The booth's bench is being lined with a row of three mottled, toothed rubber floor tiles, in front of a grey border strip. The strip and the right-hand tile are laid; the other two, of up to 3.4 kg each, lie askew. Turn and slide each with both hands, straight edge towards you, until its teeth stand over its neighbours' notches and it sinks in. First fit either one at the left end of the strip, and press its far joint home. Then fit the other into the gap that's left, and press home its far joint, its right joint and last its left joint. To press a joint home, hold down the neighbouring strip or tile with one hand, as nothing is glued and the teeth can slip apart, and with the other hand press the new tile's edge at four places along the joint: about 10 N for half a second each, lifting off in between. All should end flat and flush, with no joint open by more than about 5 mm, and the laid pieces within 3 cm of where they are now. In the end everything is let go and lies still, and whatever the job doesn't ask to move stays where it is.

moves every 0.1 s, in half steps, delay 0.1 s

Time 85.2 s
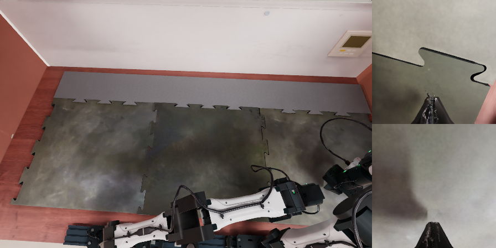C563 R625696285494600496561500421000 L567693271515599506521503402000

R515464511505500491500 L498492512
R514470509505500491500 L499492510
R509482505504500495500 L499492504
R502494501 L500492500
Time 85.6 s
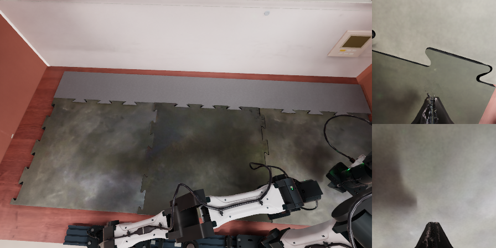C563 R627692287498600499561500421000 L567693273516599504522501403000

L501492498
L503490499
L502490501
L502490501
L502492501
L502492501
L502492501
L502492501
R485488500 L486480506
R469474499 L471466512
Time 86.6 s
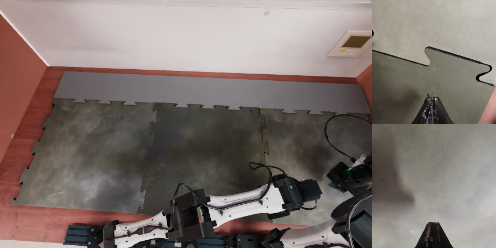C563 R626692286497600498561500421000 L566693272515599503522500403000

R431464499501486498500 L433456527501490498500
R396464499501474498500 L406448540501480498500
R356478492497454501500 L376454549498464499500
R342490488497442503500 L364464554496454501500
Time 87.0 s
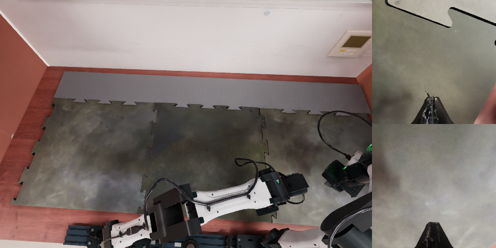C563 R613684287500600501570500429000 L551687277515599504531499405000

R337498484497436503500 L355478553495446503500
R337502484497432503500 L355486553494444505500
R338508483495432503500 L356492551494444505500
R340512481495434503500 L356494551495444503500
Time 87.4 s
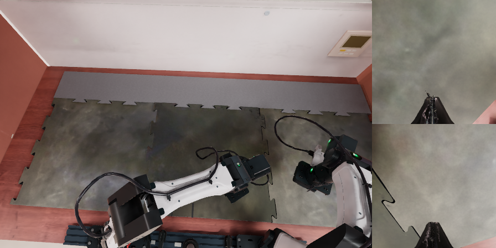C563 R586680286500600502592500461000 L526683286511599505558498418000

R343514478493436502500 L356496551495444503500
R346514477493440502500 L356496551493444502500
R348518475494444500500 L359500550492444504500
R349520474494446500500 L357504547492446504500
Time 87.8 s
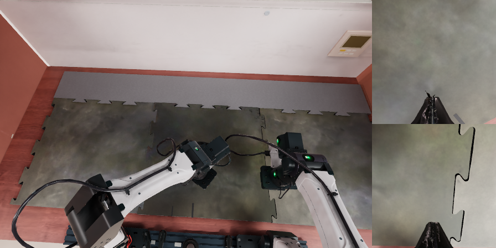C563 R558679286499600503600501504000 L500682296509599506581496442000

R351522472492448498500 L356508545492448506500
R355524475493448496500 L353508542490448505500
R351522487497448497500 L353510540490450505500
R350516497501446498500 L355512540490452505500
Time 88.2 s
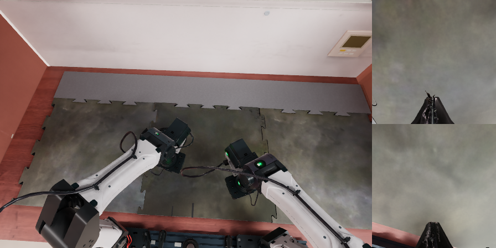C563 R532681281498600499591502541000 L475682305505600506596496473000

R350518497501446498500 L356514539490454505500
R351522495501442496500 L356516539490456505500
R349526492501440496500 L356522537488458505500
R349528494501436496500 L358528539486458504500
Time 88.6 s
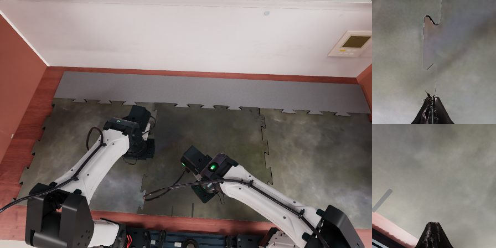C563 R506683281498600499573502568000 L450683313502600505600497506000

R349534494503434497500 L358532545486458504500
R349538492503430497500 L357530554489458503500
R363546490503446497500 L369532551492472504500
R375550490502464494500 L379536546493488502500
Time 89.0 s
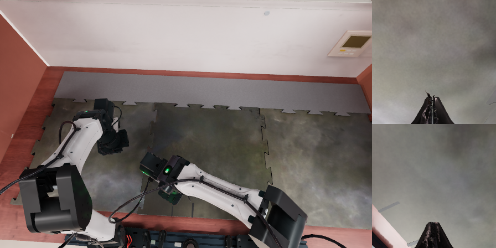C563 R480686280497600499546502589000 L426688320502600500594499534000

R404554491500482492500 L403540536493500502500
R421554492500492492500 L417540537495508503500
R448556492500496492500 L440542530497510503500
R463556492502498494500 L453542523497510503500
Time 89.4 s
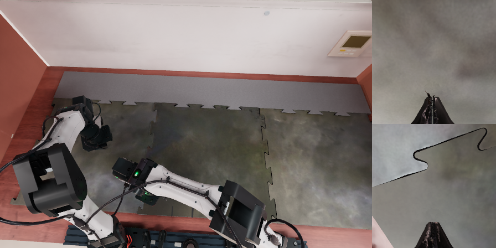C563 R464692280496600499538502592000 L412693325502600499593499538000

R482554490500500492500 L469538513495510503500
R488548492502502494500 L477534512495508503500
R492538493 L484524510497508503500
R495532494 L487518508497506503500
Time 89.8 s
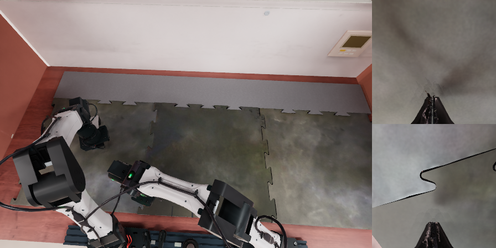C563 R462695280497600499538502592000 L409697326502600499593499536000

R500532492500500492500 L490516505496506501500
R500532492500500492500 L491516503495504503500
R499532491502500492500 L491516503495504503500
R500530492502500492500 L491516503495504503500
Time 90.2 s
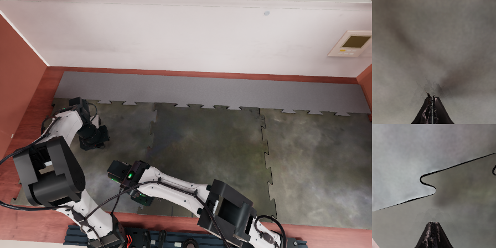C563 R462696280498600499539502592000 L409697326502600498594499535000

R500524494 L490512505
R501514498 L492504504
R499506502 L494500505
hold
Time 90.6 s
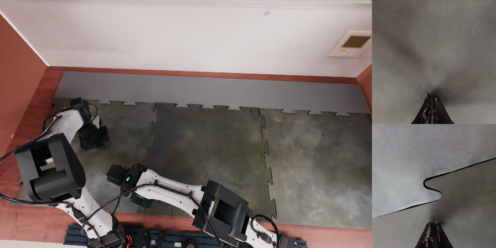C563 R462699279500600500539500592000 L408699326501600497594500534000

hold
hold
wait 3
R500506500 L501512498
R500510500 L500526500
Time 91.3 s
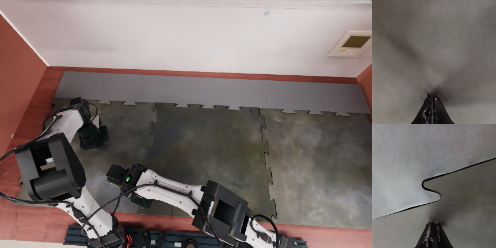C563 R462699279500600500539500592000 L408699327501600497594500534000

R503516499 L504528489495500496500
R508520496 L510526474489500494500
R515526492495500494500 L513534466485500493500
R522534490495500490500 L514542461482500492500
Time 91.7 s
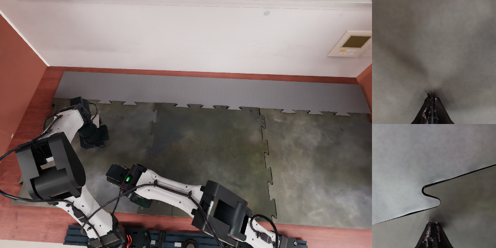C563 R461699280499600501539500592000 L407700328500600499594500534000

R536558484491500482500 L514542461483500493500
R551582478487500475500 L514542462483500493500
R551582478487500475500 L514542461483500493500
R549580478489500476500 L514542461483500493500
R549580478489500476500 L514542461483500493500
R549580478489500476500 L514542461483500493500
R549580478489500476500 L514542461483500493500
R549580478489500476500 L514542461483500493500
R531548487492500485500 L514542461483500493500
R513516493497500497500 L514542461483500493500
R511478504497502497500 L514542461483500493500
R510442514498504499500 L514542461483500493500
R507434578501518504500 L514542461483500493500
R502438641505530512500 L514542461483500493500
R510480662505536512500 L514542461483500493500
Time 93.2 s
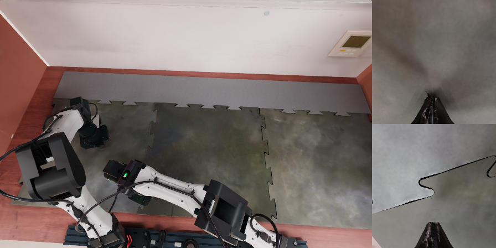C563 R459690288496600502544500590000 L407700328500600499594500534000

R523526648503532505500 L514542461483500493500
R520558577498516499500 L514542461483500493500
R508566528496506499500 L514542461483500493500
R511558493495500496500 L514542461483500493500
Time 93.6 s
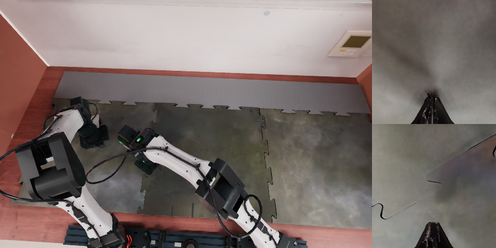C563 R461697308493600505558500582000 L407700328500600499594500534000

R529560474489498488500 L514542461483500493500
R546580462483498480500 L514542461483500493500
R554598456479498474500 L514542461483500493500
R554596456479498474500 L514542461483500493500
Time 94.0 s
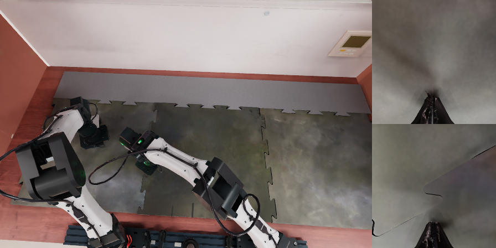C563 R462699307494600505557500582000 L407700328500600499594500534000

R551592457479500474500 L514542461483500493500
R551592459481500475500 L514542461483500493500
R551592459481498475500 L514542461483500493500
R551592459481498475500 L514542461483500493500
R551592459481498475500 L514542461483500493500
R532554472488500486500 L514542461483500493500
R512514487495500496500 L514542461483500493500
R512478495497500497500 L514542461483500493500
R513442506496502499500 L514542461483500493500
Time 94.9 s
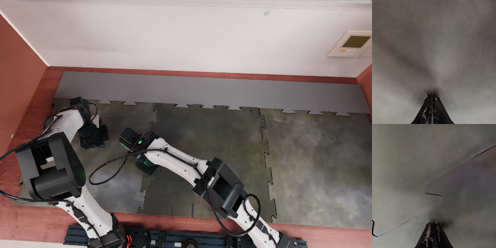C563 R462699307494600505558500582000 L407700328500600499594500534000

R511434571504512508500 L514542461483500493500
R502438639516524522500 L514542461483500493500
R514486655515526519500 L514542461483500493500
R530530644508526513500 L514542461483500493500
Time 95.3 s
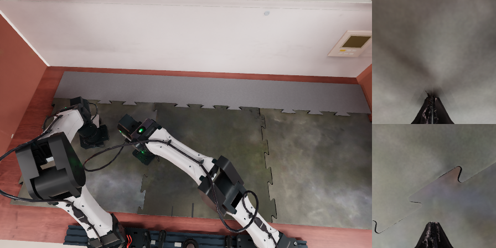C563 R461689323486598512565499576000 L407700328500600499594500534000

R520560582502514507500 L514542461483500493500
R511568533 L514542461483500493500
R511564487493498496500 L514542461483500493500
R523570465487498489500 L514542461483500493500
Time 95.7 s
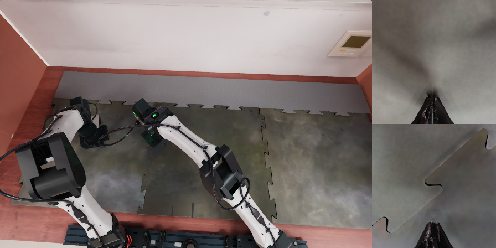C563 R464698335484597517571499571000 L407700328500600499594500534000

R536592453480498483500 L514542461483500493500
R548622442472498475500 L514542461483500493500
R547620444472498475500 L514542461483500493500
R545618445472498475500 L514542461483500493500
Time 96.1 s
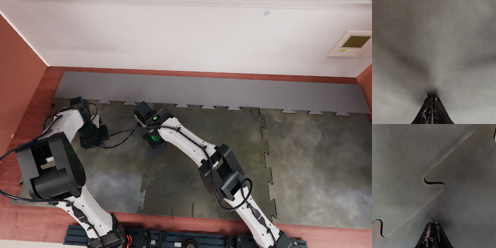C563 R464699335484597517571499571000 L407700328500600499594500534000

R544616447472498476500 L514542461483500493500
R544614447472498476500 L514542461483500493500
R545616445472498475500 L514542461483500493500
R545618445472498475500 L514542461483500493500
R526568464483498486500 L514542461483500493500
R507518483493498496500 L514542461483500493500
R509482492496498499500 L514542461483500493500
R506442502499500502500 L514542461483500493500
R508432569514508515500 L514542461483500493500
R502432641532516531500 L514542461483500493500
R513478657534520532500 L514542461483500493500
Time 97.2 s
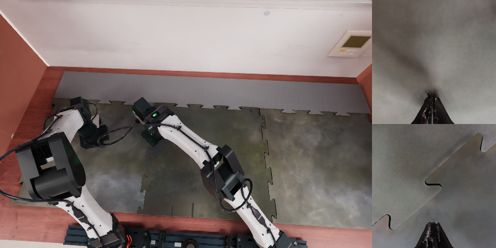C563 R461690342476593526572499569000 L407700328500600499594500534000

R534528645524520522500 L514542461483500493500
R532568579508512509500 L514542461483500493500
R519582527 L514542461483500493500
R516582484491498495500 L514542461483500493500
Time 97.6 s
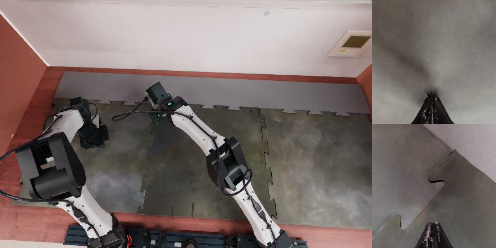C563 R465695363469586541580499561000 L407700328500600499594500534000

R521588460485496489500 L514542461483500493500
R535620442474496481500 L514542461483500493500
R548662427462496473500 L514542461483500493500
R548658427462496473500 L514542461483500493500
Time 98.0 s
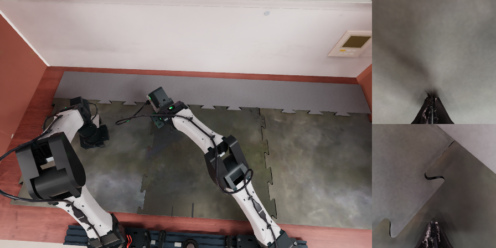C563 R466699362469586541580499561000 L407700328500600499594500534000

R545654430464496474500 L514542461483500493500
R545654430464496474500 L514542461483500493500
R544652432464496474500 L514542461483500493500
R545652430464496474500 L514542461483500493500
R545654430464496474500 L514542461483500493500
R526588456480496485500 L513536464485500493500
R506520481493496496500 L512530468487500494500
R505470483493496496500 L509488478491500495500
R505422485495496496500 L506446487497500497500
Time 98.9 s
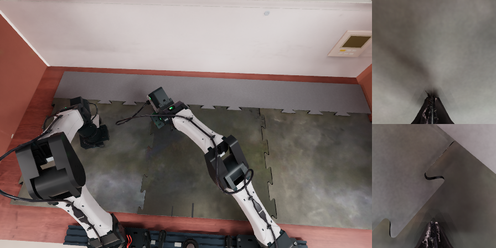C563 R467699361470587540580499561000 L408699328500600498594500534000

R498434493 L502444494
R489458507506498506500 L498448514508500502500
R498488499 L500460508508500502500
R499492496 L501468503508500502500
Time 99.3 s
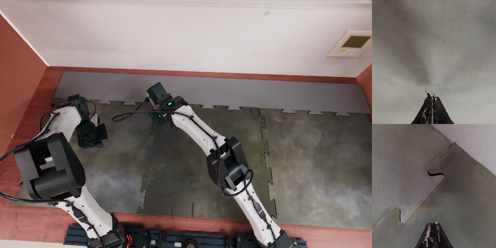C563 R466693361471587539579499561000 L408696327502600494594500534000

R502494494 L503472503508500500500
R502494494 L504472501508500500500
R502494494 L504472501506500502500
R502494494 L504472501506500502500
R502494494 L504478501
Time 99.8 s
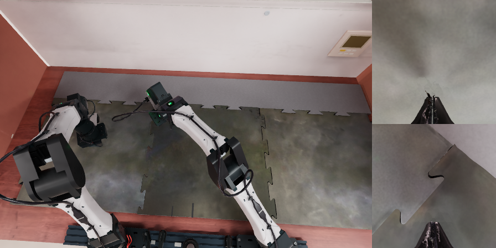C563 R466693361471587539579499561000 L408693327501600496594500534000

R501492496 L504488501
R499486497 L503498499
R498482499 L503502497
R497482501 L503502497
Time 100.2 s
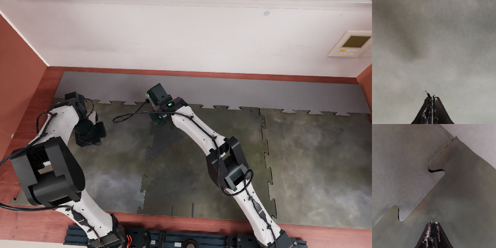C563 R467695360472588538579499561000 L407692327500600498594500534000

R497480501 L503502497
R497480501 L503502499
R497484501
R499492502
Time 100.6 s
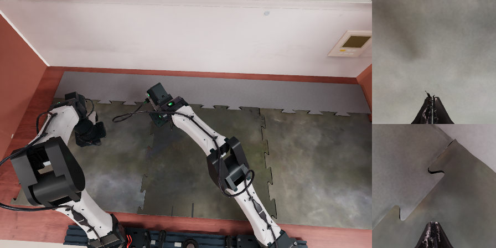C563 R467692360471587539579499561000 L407692327500600497594500534000

hold
R500506500
R500506500
R500506500
R500506500
R500506500
R500504500
R500504500
R500504500
R500504500
R506484494500500500540 L501492498504500501540
R512464487500500500540 L501484498506500502540
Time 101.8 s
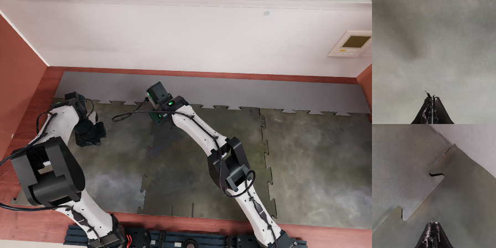C563 R467692360470587539579499561018 L407692327500600497594500534017

R542442461501502503540 L501470496519498506540
R568418437507506504540 L501458496531498510540
R591408417512508508540 L500450494538498514540
R607414408514510509523 L501448490541496515524
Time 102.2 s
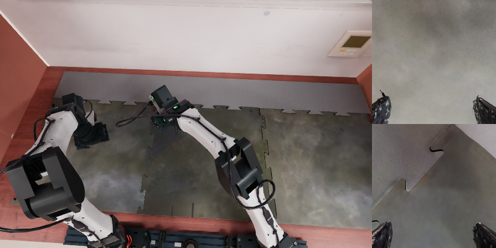C563 R474683350469586541579500561084 L408686327495599512594500534084

R620444397510512507508 L502454482539496514508
R625466397507514504500 L501458475539496514500
R630482398505516504500 L500462473539496514500
R628484400507518504500 L498464468539494514500
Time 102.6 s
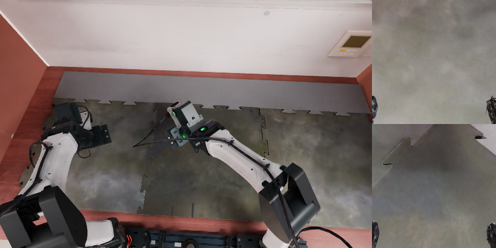C563 R493674331466582547581500559092 L409677324486592538594500534092

R619486407509516505500 L496472465536494513500
R610488415507516504500 L497478463534494513500
R592496435503514503500 L496486465523496507500
R576502446502510501500 L498492468513496504500
